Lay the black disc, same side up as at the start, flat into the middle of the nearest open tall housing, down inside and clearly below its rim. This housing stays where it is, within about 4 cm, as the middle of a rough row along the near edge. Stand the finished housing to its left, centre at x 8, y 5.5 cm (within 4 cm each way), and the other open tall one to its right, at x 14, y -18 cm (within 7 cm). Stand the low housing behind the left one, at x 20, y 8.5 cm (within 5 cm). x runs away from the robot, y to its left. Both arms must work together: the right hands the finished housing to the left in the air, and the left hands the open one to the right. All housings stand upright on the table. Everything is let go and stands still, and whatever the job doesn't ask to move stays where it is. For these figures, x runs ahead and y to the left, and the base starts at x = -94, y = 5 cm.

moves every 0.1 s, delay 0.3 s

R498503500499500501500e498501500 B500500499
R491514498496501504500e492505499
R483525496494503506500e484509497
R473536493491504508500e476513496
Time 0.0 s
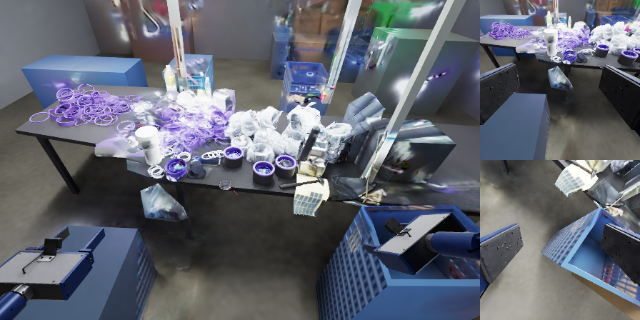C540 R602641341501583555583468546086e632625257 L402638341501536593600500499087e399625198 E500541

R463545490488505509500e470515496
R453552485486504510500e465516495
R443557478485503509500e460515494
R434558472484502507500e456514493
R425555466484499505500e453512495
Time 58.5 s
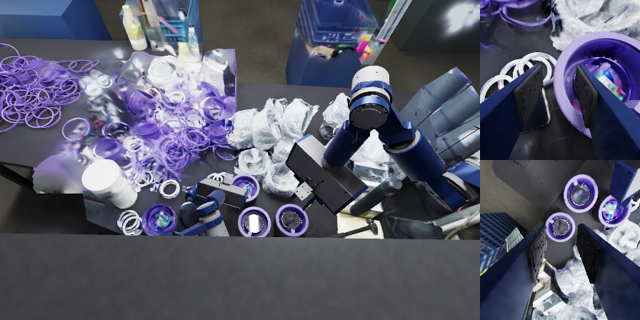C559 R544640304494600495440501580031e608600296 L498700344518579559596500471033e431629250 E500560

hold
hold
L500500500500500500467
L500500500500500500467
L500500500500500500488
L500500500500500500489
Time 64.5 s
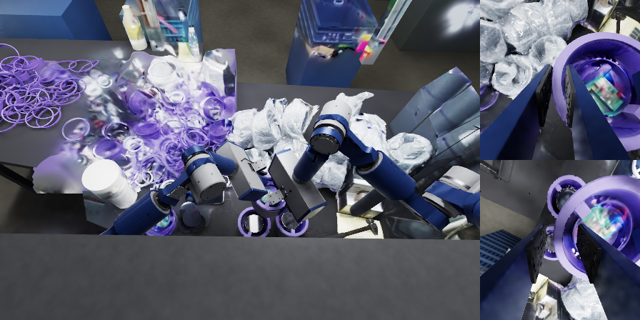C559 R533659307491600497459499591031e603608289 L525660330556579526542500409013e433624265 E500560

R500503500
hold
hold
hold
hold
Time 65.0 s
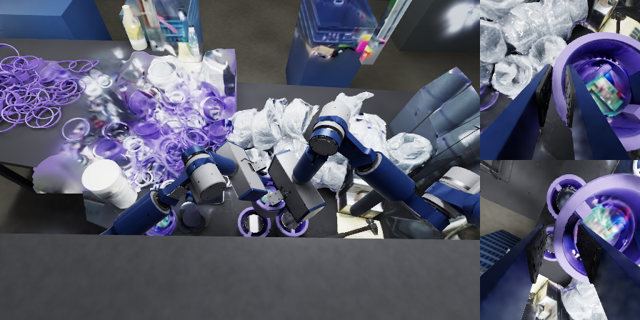C559 R533660307491600497459499591031e603609289 L525660330556579526542500409013e433624265 E500560

hold
R500500500500500499469
R500500500500500499469
R500500500500500500490
R500500500500499500490
R500500500500500500490
hold
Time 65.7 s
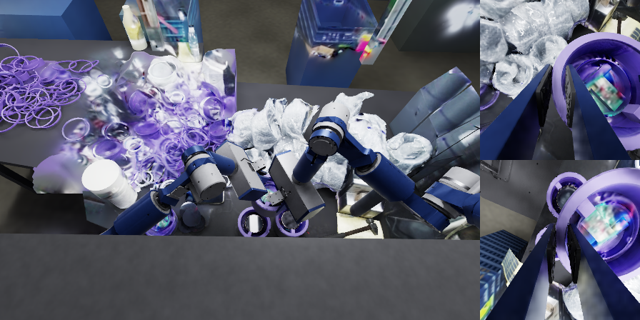C559 R534661307492600497460500592011e603609289 L525660330556579526543500410013e433624264 E500560

hold
hold
hold
L500500500500500500522
L500500500500500500522
L500500500500500500511
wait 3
L494492497
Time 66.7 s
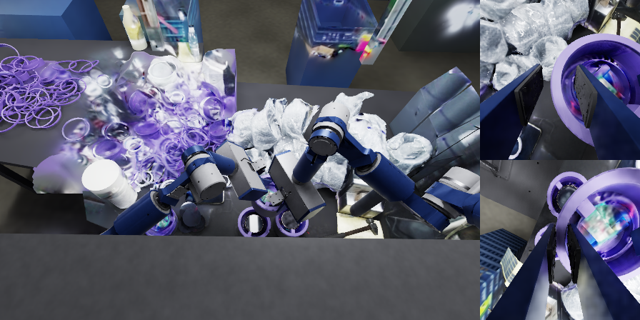C559 R534661307492600497459500591011e603609289 L525660330556579526542500409033e432624264 E500560

L489483495
L486481494
L484481494e502502492
L476479495e500503492
L469477497
L480488499
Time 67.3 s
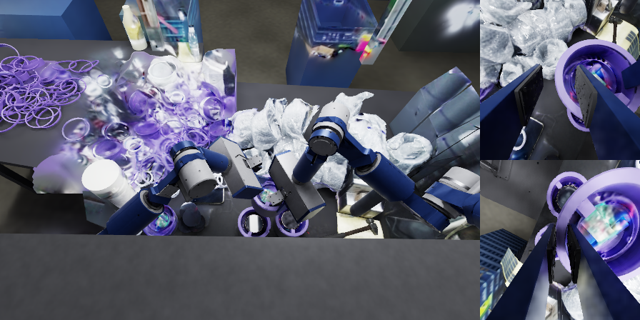C559 R534661307492600497459500591011e603609289 L520652328556578526542500409033e431625264 E500560

L494498499
hold
hold
hold
R503501501499501500490e502502498
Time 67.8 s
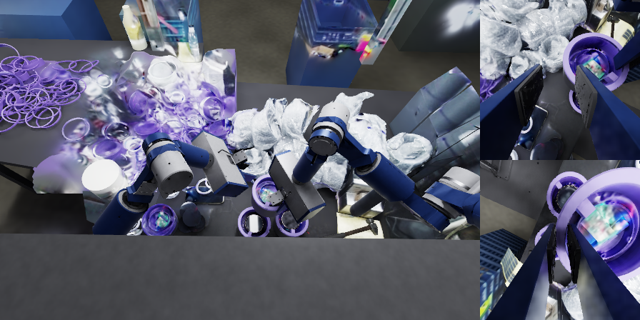C559 R534661307492600497459500591011e604610287 L511646328556579526543500410033e430626263 E500560

R511505504498504502490e510508490
R523511508497509504490e520515478
R539518512497514504490e529518469
R554521514498516502490e534518462
R566522513499516500490e535515459
R572521510501515498490e535510459
R571518506502513496490e532505464
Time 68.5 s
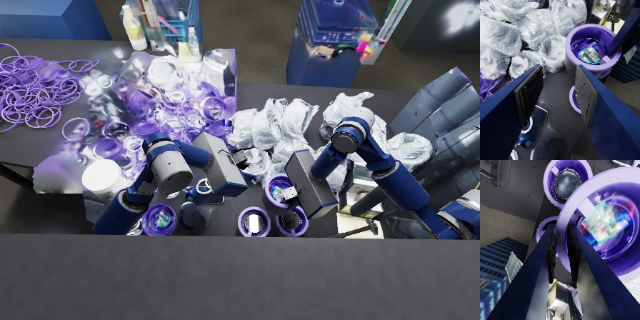C559 R549667311486599494476502597010e613615277 L511646328556579526543500410033e430626263 E500560

R560513503502509495490e524502472
R538507501501505496490e514500484
R514502500e505500494
R502500499
hold
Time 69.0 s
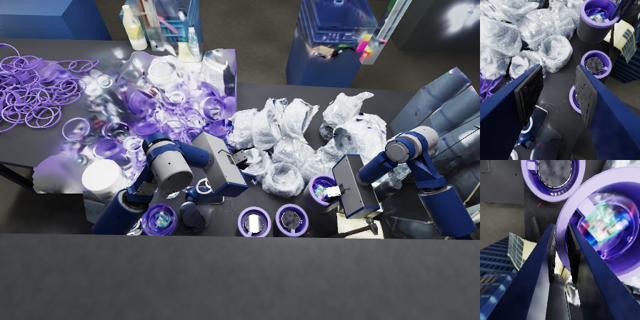C559 R581675314492600499497501600010e626618261 L511646328556579526543500410033e430626263 E500560

hold
hold
R499514502e498503496
R498545504500501501490e493508487
R500569501e490511480
R502560494499499499490e491509482
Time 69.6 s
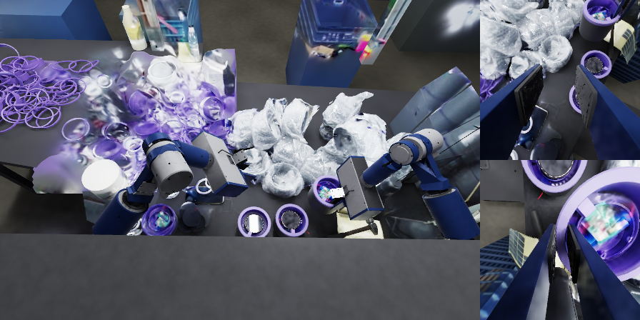C559 R581677315492600500496499600010e627619258 L511646328556579526543500410033e430626263 E500560

R502527495e496504492
R501505498
hold
hold
hold
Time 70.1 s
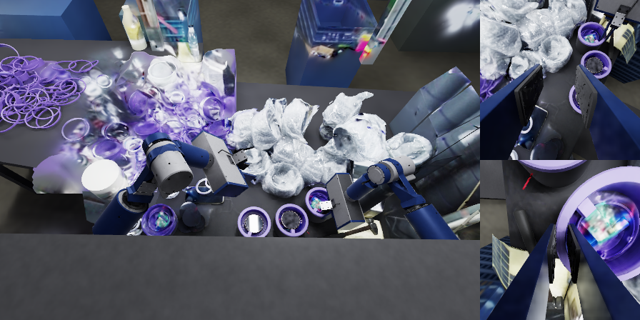C559 R582699313492600498496502600010e624622253 L511646328556579526543500410033e430626263 E500560

R499501500
R499502501
R500502501
R500502500
R499503500
R499503500500501500490
R500502501
R500502500
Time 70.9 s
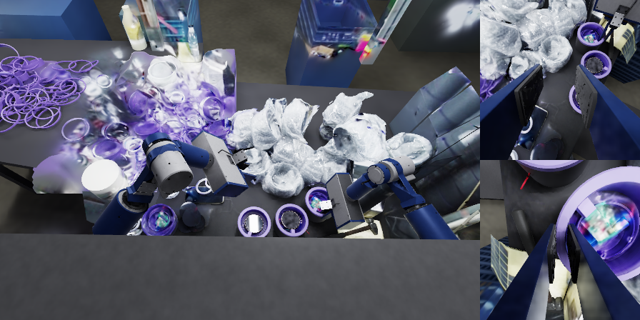C559 R581700313492600498496501600010e624622253 L511646328556579526543500410033e430626263 E500560

R500503500
R500502500
R500501500
R500502500
hold
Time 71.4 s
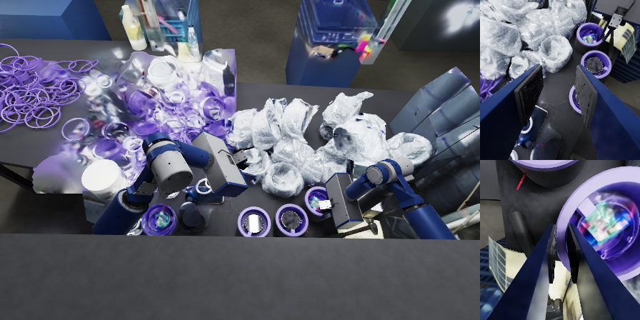C559 R581701314492600499497501600010e623623253 L511646328556579526543500410033e430626263 E500560

R500502500
R500502500
hold
R500502500
R500503500
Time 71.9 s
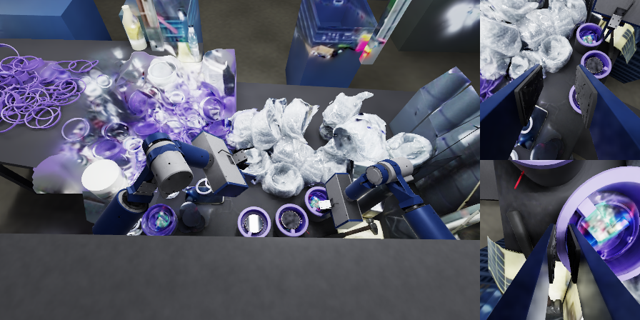C559 R582701314492600499497501600010e623623253 L511646328556579526543500410033e430626263 E500560

hold
R499502500
R500502501
R500500500
R500500500
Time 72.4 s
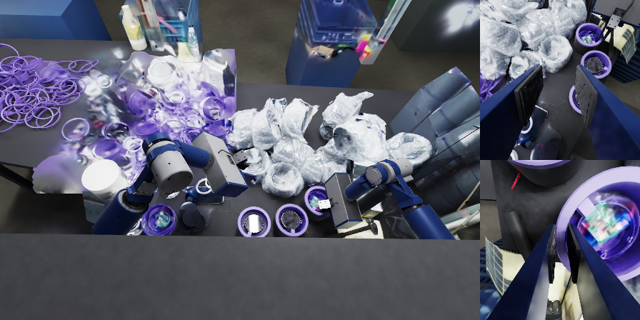C559 R581702315492600500497500600010e623623253 L511646328556579526543500410033e430626263 E500560

hold
hold
R500500500500500500522
R500500500500500500522
R500501500500500500510
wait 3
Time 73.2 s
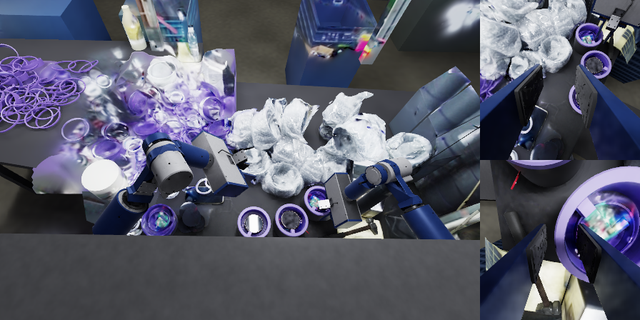C559 R581702315492600500497500600031e623623253 L511646328556579526543500410033e430626263 E500560

R500487500
R500475500
R495470489
R491470478
R488471467
R486473462
R492485477
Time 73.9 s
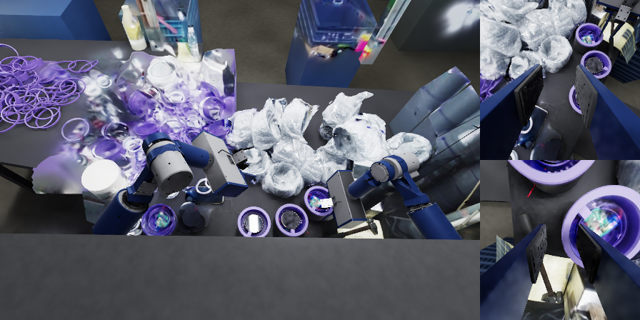C559 R579690311492600500497500600031e625622252 L511646328556579526543500410033e430626263 E500560

R498496494
hold
hold
hold
L494506503498497499500e498502495
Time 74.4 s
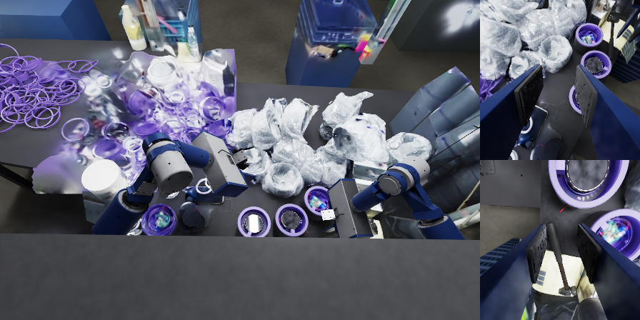C559 R575683300491600499496500600031e626622248 L511646328556579526543500410033e428627260 E500560

L475524507494488498500e491509481
L447548509490477498500e481515461
L418569505488468500500e473517443
L392581495488463503500e468514430
L374581480490463507500e466506424
L368571466492467511500e467498426
L376554459495473513500e471491434
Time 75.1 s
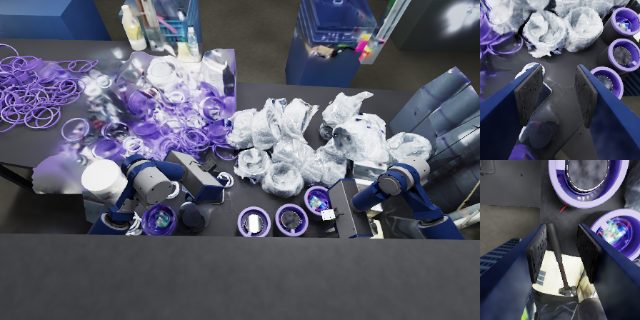C559 R575683300491600499496500600031e626622248 L479672330543583536577486438033e420631241 E500560

L400535462497480512500e478488448
L439518473499489508500e486491468
L477506489500496503500e494496487
L496501498
hold
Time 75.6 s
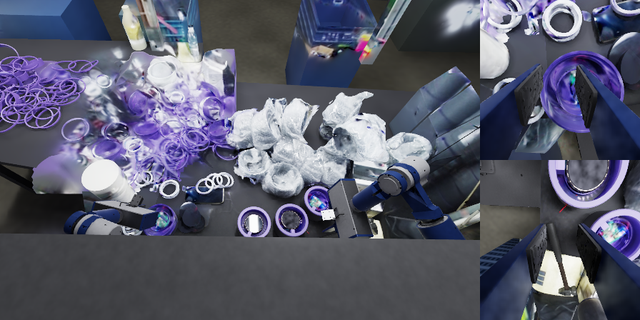C559 R575683300491600499496500600031e626622248 L422697314508591541598501479033e407630213 E500560

hold
hold
L499502500500500500493
L497504500500500500493
L497505501
L497505501
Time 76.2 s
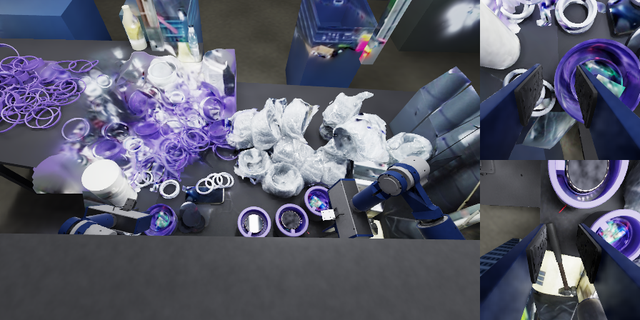C559 R575683300491600499496500600031e626622248 L422698314508591541598501479030e406629210 E500560

L499503501
L500503500
L500504500
L500505500
L500506500
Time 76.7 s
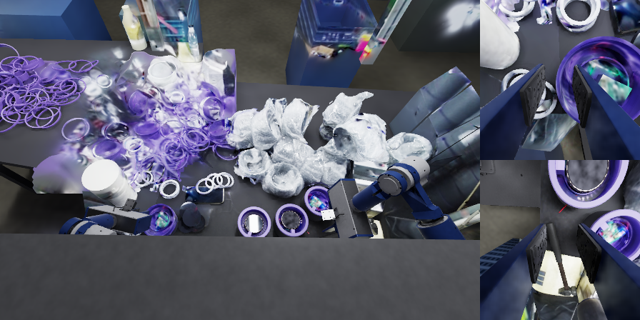C559 R575683300491600499496500600031e626622248 L421700314508591541598501479028e405629211 E500560

L500506500
L500505500
L500505500
L500505500
L500504500
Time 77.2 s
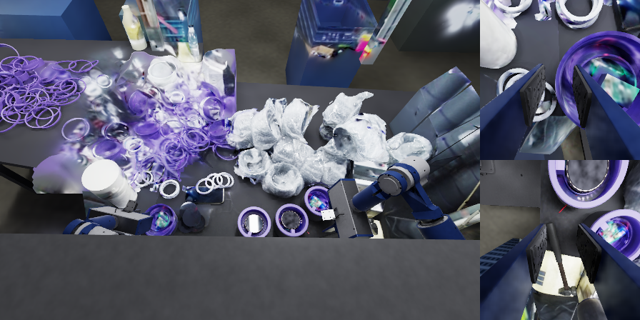C559 R575683300491600499496500600031e626622248 L421703314508591541598501479028e405629211 E500560

L500504500
L500504500
L501503500
L500500500
L500500500
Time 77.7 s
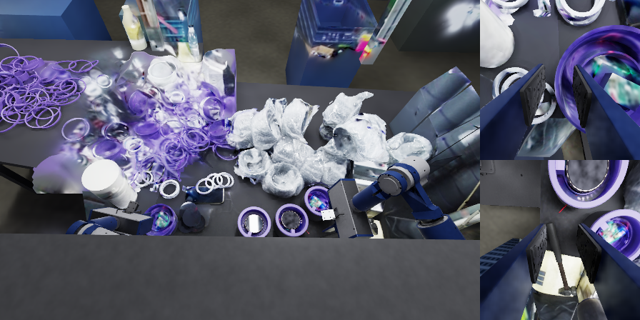C559 R574683300491600499496500600031e626622248 L421704314508591541598501479028e405629211 E500560

L500500499
hold
L500499499
hold
L500499499500500500473
L500500500500500500473
L500500500500500500494
hold
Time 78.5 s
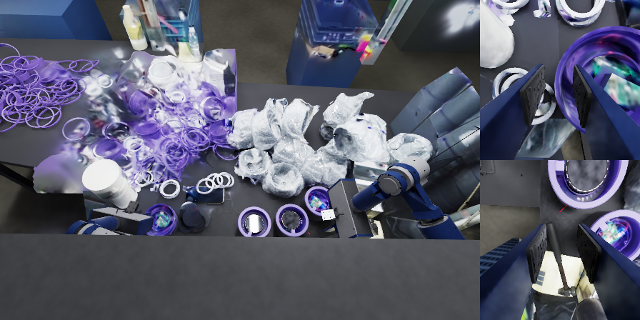C559 R575683300491600499496500600031e626622248 L421704314508591542598500479007e405629211 E500560

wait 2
L500490500
L500479500
L500467500
L500458500
L513459506500502500498
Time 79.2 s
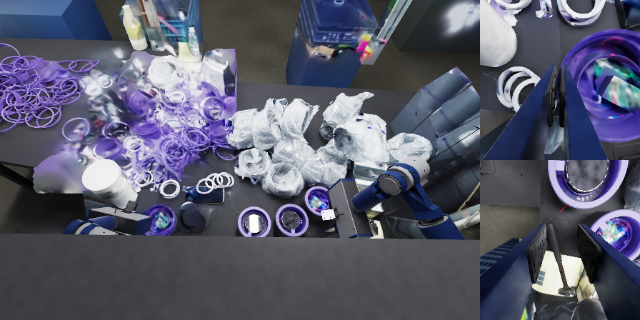C559 R575683300491600499496500600031e626622248 L421700314508591542598501479003e405629211 E500560

L526463512500504500498
L534466516500505500498
L537468518501506500498
L522481512501504499498
L506494505
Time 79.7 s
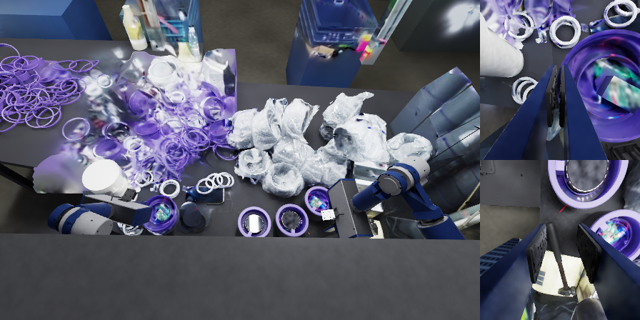C559 R575683300491600499496500600031e626622248 L430681317510591540597501474003e409631217 E500560

hold
hold
hold
L502501501e501500501
L510504506e504501506
